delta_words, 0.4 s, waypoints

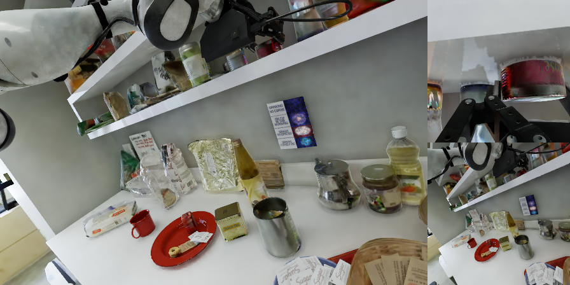R 171 -36 601, 55 60 59, -69 -7 72, 66. Camera 477, -10 25 96, 93 37 0

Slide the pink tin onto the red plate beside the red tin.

R left 2 down 3 near 2 tipaway 0 close 41
